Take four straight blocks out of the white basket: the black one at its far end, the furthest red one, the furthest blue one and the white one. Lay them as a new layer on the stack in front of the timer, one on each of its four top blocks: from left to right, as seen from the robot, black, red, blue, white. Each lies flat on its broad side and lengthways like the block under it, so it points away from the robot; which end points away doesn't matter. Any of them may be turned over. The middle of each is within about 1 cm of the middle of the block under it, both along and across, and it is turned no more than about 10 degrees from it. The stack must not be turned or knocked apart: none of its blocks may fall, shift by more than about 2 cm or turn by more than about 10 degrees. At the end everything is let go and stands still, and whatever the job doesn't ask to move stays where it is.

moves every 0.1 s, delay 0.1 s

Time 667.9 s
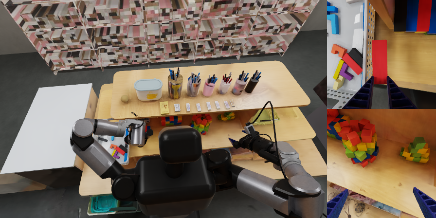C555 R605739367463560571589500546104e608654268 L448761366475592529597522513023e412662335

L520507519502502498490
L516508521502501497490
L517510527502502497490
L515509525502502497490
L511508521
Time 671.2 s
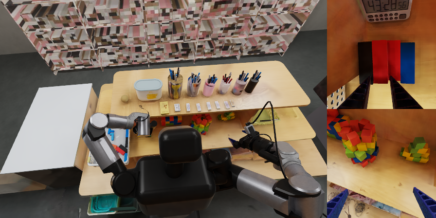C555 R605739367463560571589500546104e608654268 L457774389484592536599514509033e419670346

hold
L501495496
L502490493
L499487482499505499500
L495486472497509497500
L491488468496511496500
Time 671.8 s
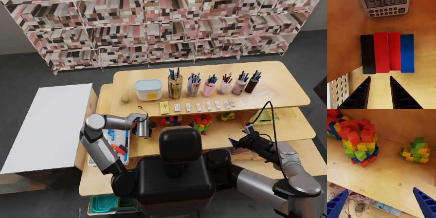C555 R605739367463560571589500546104e608654268 L457770384486593535599513505033e416668342

L489490469497511495500
L491493475498509496500
L486494476498509495500
L481493475499510493500
L484496481499506495500
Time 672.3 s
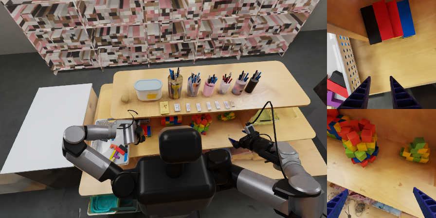C555 R605739367463560571589500546104e608654268 L450765368503594533598503483033e398668322

L480497489501505494500
L471496495503505492500
L468500506503500492500
L471502518503498492500
L477502516502498494500
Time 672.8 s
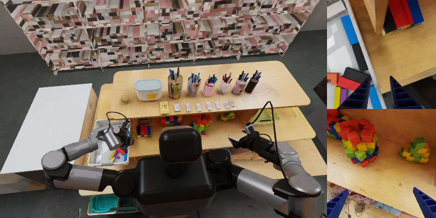C555 R605739367463560571589500546104e608654268 L437764369518591536597491476033e388672300

L479505520502497496500
L481507527503497495500
L481508528503496495500
L485512528502495496500
L490516529502495497500
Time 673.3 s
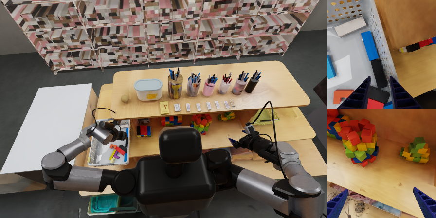C555 R605739367463560571589500546104e608654268 L429767380523588542597484480033e387674300

L491516528502496497500
L494517523501496497500
L496516519501497498500
L498514514501498499500
L498511512501498499500
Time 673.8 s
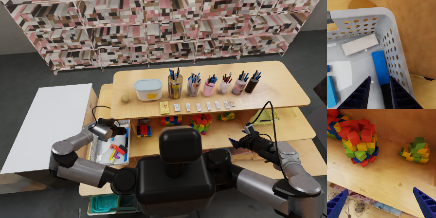C555 R605739367463560571589500546104e608654268 L426775392525585546597480485033e390675311

L499508508
L499508504
L500508502
L500508501
L499506501
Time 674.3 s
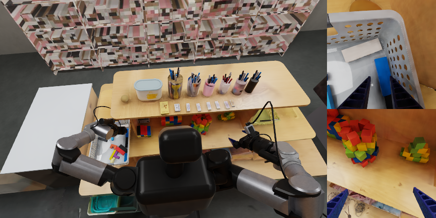C555 R605739367463560571589500546104e608654268 L426779395525585547597479486033e391676316

L499506501
L499506501
L500506501
L500505501
L500503500
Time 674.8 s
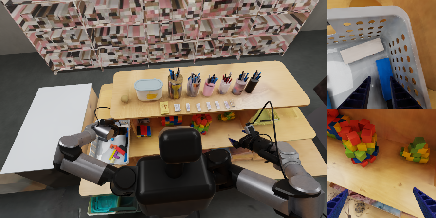C555 R605739367463560571589500546104e608654268 L425782396525585547597479486033e391677318

hold
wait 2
L500504500
L500507500
L499508498
L499507497
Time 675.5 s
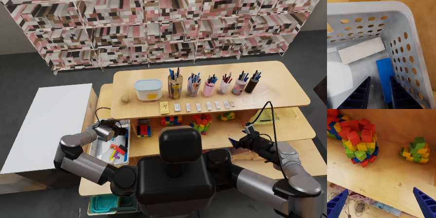C555 R605739367463560571589500546104e608654268 L425784396525585547597479486033e392678319

L497505497
L495505495
L491504495498499502500
L486504495498499504500
L483504495498499506500
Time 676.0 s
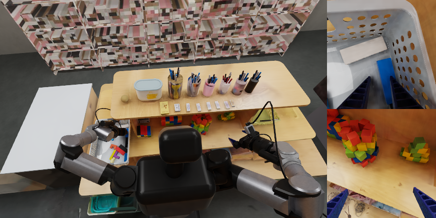C555 R605739367463560571589500546104e608654268 L424784396524584548597480486034e391678319

L483504495497499506500
L484504494497500505500
L483504494497500505500
L483504494497499506500
L487501497498500505500
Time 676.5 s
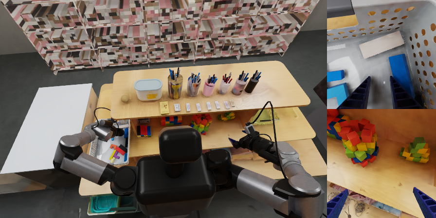C555 R605739367463560571589500546104e608654268 L416785395516588545599489487034e392677318

L490498500499501504500
L487498500499500504500
L492494501
L497490501
L505490495500497502500
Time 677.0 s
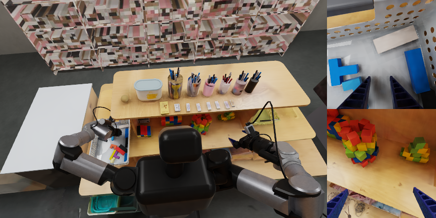C555 R605739367463560571589500546104e608654268 L411784394510590543599495487034e392676318

L511492491500494503500
L513495489499496503500
L509495491499497503500
L507496493499497502500
L506496496
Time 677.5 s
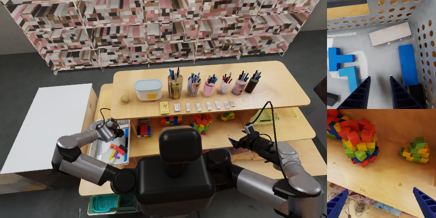C555 R605739367463560571589500546104e608654268 L415781389502591542600500497034e392674317

L505497497500497502500
L504498497500495503500
L507499497499496502500
L505499498499496502500
L505499498500496503500
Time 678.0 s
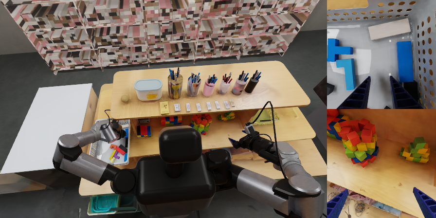C555 R605739367463560571589500546104e608654268 L417781388495591540600504505034e393674318

L505499498500497502500
L504498499
L501498501
L501498501
hold
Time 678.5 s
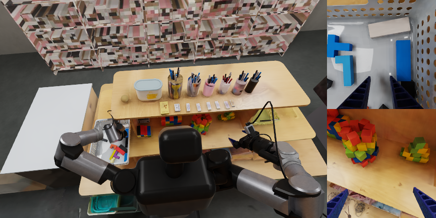C555 R605739367463560571589500546104e608654268 L418781387492591540600505508034e394674320

hold
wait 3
L504500504502504497500
L507501508504507493500
L506502510505507491500
L505503509504507492500
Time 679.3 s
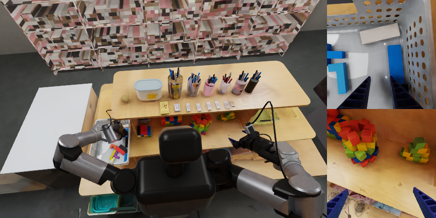C555 R605739367463560571589500546104e608654268 L421780390501589545600498500034e393674318

L504504508503506494500
L500503504501502497500
L500503503500501498500
L502502504501502498500
L501503504500502498500
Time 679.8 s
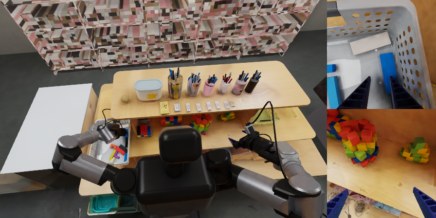C555 R605739367463560571589500546104e608654268 L423781394513587548599490492034e392675317

L501503503500502498500
L501502504500502498500
L501503503500502498500
L500503504
L499503501
